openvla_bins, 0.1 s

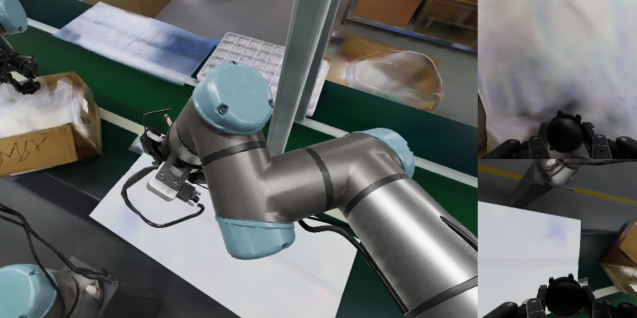R -142 16 519, -46 25 85, -78 -57 -25, 44. L -633 -219 777, -1 50 86, -96 24 -14, 44. Camera 759, 1 -50 -87

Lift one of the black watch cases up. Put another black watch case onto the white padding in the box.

128 128 128 128 128 128 14 128 128 128 128 128 128 12
